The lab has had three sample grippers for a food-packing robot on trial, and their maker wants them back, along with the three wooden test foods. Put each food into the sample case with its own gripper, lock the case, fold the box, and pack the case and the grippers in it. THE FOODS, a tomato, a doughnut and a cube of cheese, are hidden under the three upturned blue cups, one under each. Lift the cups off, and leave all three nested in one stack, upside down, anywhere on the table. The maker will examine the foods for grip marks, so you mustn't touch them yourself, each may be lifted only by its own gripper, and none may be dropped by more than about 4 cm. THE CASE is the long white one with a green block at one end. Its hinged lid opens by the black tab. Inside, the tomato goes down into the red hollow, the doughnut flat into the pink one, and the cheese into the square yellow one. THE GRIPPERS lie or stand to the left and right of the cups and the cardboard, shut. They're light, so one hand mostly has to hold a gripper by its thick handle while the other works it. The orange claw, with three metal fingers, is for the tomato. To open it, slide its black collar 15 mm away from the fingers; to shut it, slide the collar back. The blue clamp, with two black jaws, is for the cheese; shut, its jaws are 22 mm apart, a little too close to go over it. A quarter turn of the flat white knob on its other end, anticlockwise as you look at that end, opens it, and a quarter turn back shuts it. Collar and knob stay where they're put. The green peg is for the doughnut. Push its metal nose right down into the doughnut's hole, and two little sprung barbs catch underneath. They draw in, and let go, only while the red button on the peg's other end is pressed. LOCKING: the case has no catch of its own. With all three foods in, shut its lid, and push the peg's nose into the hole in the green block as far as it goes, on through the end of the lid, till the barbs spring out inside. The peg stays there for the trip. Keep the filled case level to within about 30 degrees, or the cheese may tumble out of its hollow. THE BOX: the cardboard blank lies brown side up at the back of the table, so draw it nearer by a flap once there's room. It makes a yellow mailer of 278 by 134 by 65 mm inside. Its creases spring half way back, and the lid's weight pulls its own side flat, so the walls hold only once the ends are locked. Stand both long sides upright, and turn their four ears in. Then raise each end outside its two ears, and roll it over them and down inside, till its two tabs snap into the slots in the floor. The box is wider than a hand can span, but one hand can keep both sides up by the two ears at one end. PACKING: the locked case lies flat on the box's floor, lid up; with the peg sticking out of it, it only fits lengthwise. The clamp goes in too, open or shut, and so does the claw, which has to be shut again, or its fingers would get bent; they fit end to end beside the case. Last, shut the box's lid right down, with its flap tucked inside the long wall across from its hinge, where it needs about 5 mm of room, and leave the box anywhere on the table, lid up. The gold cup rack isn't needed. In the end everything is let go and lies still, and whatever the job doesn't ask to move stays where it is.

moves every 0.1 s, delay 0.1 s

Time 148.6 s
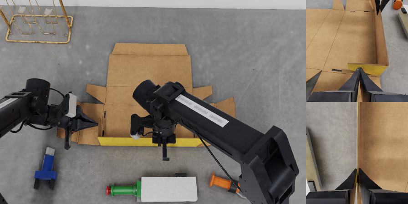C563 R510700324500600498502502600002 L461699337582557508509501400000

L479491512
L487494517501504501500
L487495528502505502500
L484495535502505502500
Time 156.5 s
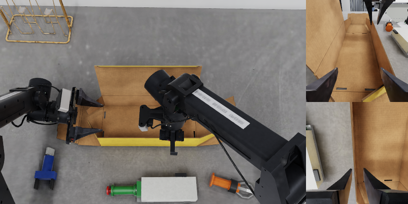C563 R517691326492600500509501600019 L467695338595531502502502400074

R517497512504506513494 L499505500501500503500
R520496513504506516494 L499505500501500503500
R519495513503506513500 L499505500501500503500
R518495514504506513500 L499505500501501503500
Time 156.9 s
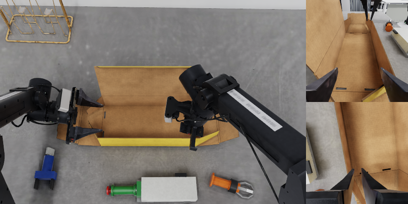C563 R527691330478597504519501598012 L467695338595531502502502400074

R521496513504506516500 L499505500501501503500
R519495512504506512500 L499505500502501503500
R518495513505505513495 L498505500502500503500
R520495514505506516495 L499505500502500503500
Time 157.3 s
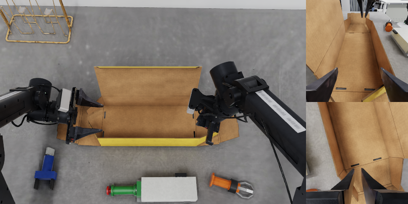C563 R535691334465593509528501596010 L467695338595531502502501400074

R519495513504506512500 L499505500501500503500
R517496517506505513496 L499505500501501503500
R518497520507505515500 L499505500501501503500
R519498519506505512500 L499505501502501503500
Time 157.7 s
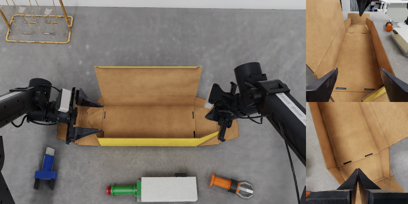C563 R544691339452586517536502593000 L467695338595531502502501400074

R516501521506504512500 L499505501502501503500
R517503525507504514500 L499505501502501503500
R518504524507505513500 L499505500502500503500
R511506525507504512500 L499505501502500503500
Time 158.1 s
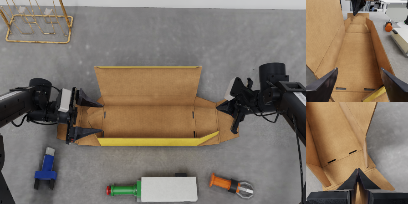C563 R552692347442577526544502590000 L467695338595531502502501400074

R505510528507504513500 L499505500501500503500
R493515525505503509500 L499505500501501503500
R480517518504501505500 L499505500501501503500
R477509498502500502500 L499505501502501503500
